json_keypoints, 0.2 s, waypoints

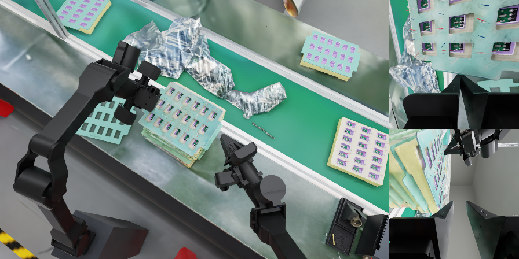R 399 5 209, 62 79 0, 0 0 100, 21. L 461 275 163, 40 -17 -90, -89 17 -42, 0. Camera 141 3 855, 36 13 -92, 37 -93 2
{"right": {"points": [325.3, -90.0, 209.4, 399.1, 4.6, 188.8, 399.2, 4.7, 229.4]}, "left": {"points": [413.5, 294.8, 271.3, 452.1, 276.4, 158.8, 469.9, 272.9, 167.2]}}

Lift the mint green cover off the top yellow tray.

{"right": {"points": [325.2, -89.8, 209.1, 399.2, 4.6, 188.8, 399.2, 4.7, 228.9]}, "left": {"points": [413.2, 294.6, 274.8, 438.4, 278.5, 155.9, 482.9, 269.9, 177.0]}}
